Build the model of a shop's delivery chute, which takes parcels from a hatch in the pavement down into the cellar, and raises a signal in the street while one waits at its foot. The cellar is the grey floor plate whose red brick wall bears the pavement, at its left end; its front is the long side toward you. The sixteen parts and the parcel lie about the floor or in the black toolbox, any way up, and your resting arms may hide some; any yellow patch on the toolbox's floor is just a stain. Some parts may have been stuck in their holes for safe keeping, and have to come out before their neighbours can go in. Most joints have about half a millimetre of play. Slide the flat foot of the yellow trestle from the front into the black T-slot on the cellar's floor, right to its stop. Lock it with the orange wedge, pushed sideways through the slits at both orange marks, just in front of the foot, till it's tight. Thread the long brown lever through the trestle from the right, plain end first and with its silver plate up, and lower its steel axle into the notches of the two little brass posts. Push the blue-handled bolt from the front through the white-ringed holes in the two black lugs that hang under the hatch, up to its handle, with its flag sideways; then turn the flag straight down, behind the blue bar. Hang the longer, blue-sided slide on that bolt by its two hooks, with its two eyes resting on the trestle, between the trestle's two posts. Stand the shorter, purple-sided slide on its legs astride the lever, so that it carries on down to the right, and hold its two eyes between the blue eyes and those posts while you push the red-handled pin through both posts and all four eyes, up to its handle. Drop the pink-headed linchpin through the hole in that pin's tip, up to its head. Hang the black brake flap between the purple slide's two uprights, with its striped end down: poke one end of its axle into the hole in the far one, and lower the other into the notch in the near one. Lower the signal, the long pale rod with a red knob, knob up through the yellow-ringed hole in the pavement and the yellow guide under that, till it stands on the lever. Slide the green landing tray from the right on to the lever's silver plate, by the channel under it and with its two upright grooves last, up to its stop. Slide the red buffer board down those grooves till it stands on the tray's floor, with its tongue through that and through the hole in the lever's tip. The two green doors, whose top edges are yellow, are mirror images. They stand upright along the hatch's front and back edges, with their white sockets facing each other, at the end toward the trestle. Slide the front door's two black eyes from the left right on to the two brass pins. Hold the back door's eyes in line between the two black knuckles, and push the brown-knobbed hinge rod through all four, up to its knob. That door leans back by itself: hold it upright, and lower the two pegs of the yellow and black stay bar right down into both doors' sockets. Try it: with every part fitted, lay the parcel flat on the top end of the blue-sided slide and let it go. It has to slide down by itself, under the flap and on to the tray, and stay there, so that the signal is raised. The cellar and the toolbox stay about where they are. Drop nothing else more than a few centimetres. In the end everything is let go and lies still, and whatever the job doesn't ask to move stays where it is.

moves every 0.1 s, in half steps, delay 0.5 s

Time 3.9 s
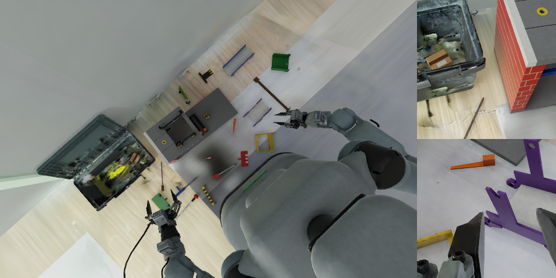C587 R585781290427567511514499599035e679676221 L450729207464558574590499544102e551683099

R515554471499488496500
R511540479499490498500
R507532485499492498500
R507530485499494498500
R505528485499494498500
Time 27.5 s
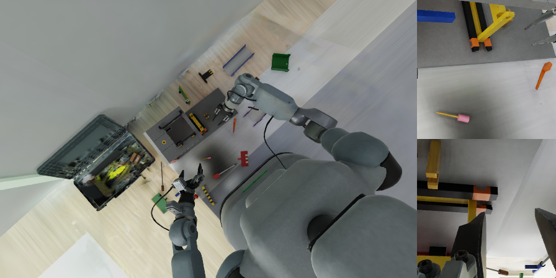C587 R513802289464582456581504441035e614720273 L482757233506563578579450534102e496673094

R529494509515484495500
R524494506511486496500e519474534
R531498508512484493500e519470542
R529496515514484493500
R513494506509490497500
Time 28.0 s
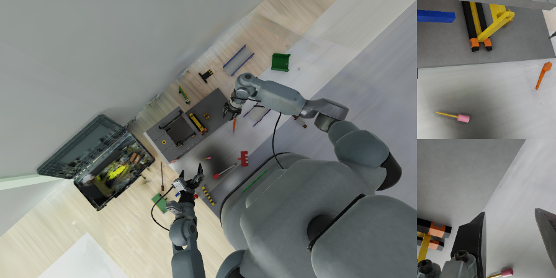C587 R528801294484593468593504464035e622714282 L482757233506563578579450534102e496673094

R510494505508492497500
R513496506507492495500e508474533
R510498505505494496500e505470538
R509496512506494498500
R506496506506494500500
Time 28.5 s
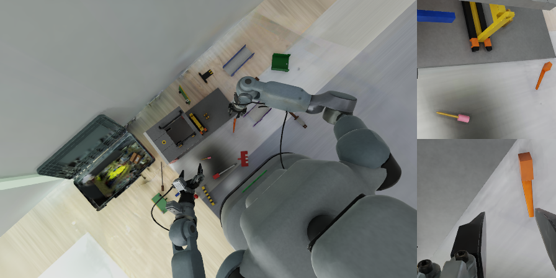C587 R535801296492597475597502476035e626709289 L482757233506563578579450534102e496673094

R506496504506494500500
R507498502504494499500e503478525
R504500501e500476530
R500498506
R495496504
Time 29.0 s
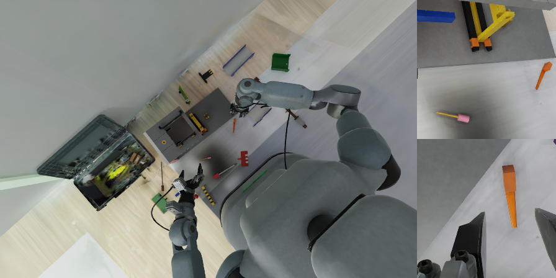C587 R539800297496598480598500482035e627705294 L482757233506563578579450534102e496673094

R494498502
R494498502
R494498502
R494498502
R494498502
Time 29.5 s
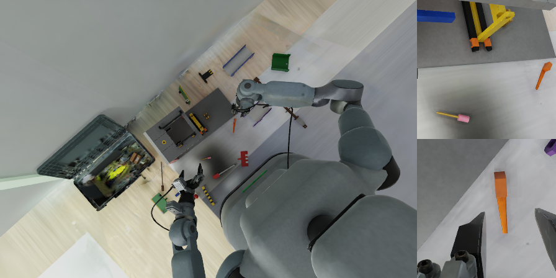C587 R541801297498598482599499485035e628702297 L482757233506563578579450534102e496673094

R494498502
R494498502
hold
hold
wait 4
R499510498
